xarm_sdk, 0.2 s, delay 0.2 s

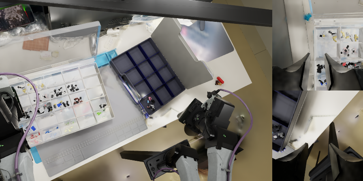R 133 -318 98, 39 -27 -88, -77 -62 -16, 42. L 411 238 109, 74 -5 -67, -8 -100 -1, 28. Camera 209 135 936, 10 -35 -93, -39 -88 28
right.set_servo_cartesian([132.6, -318.1, 98.3, -170.0, -26.9, -56.0])
right.set_gripper_position(412)
left.set_servo_cartesian([411.2, 238.0, 109.1, -179.2, -48.2, -4.9])
left.set_gripper_position(272)

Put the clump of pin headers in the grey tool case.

right.set_servo_cartesian([136.5, -380.2, 84.9, -168.5, -28.3, -52.2])
right.set_gripper_position(405)
left.set_gripper_position(277)
